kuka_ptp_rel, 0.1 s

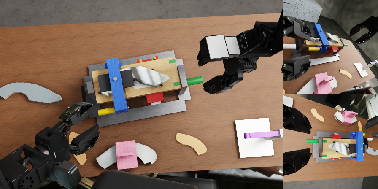R joints -133 -57 143 -119 -54 22 44, 384 -172 394, -6 42 -90, 99 13 0, 48. L joints 74 80 30 -154 -1 19 -4, 290 116 370, 54 -64 -54, -76 -10 -64, 49. Camera 163 0 1266, 20 -1 -98, -6 -100 0

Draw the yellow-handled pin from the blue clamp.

R: GRIP(49.1)
L: PTP_REL {A1 -0.45, A2 2.60, A3 -1.31, A4 0.39, A5 0.80, A6 0.88, A7 2.85}
L: GRIP(35.7)
